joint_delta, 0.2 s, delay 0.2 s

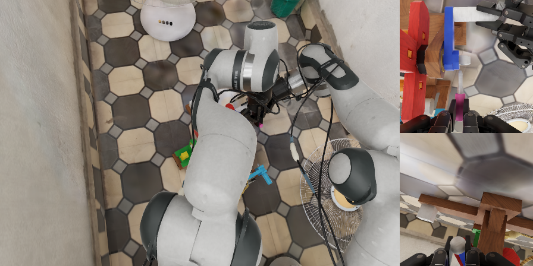R joints -25 56 8 -75 44 92 26, 640 -216 103, -14 86 -49, -92 -29 -26, 20. L joints -22 47 -14 -62 -10 92 -50, 539 -210 202, -43 -14 -89, 31 -95 0, 13. Camera 308 115 1003, 27 -14 -95, -21 -97 8

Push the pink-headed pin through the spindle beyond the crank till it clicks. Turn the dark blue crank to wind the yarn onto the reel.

R500500501499501498501480 L504551495584492446506487
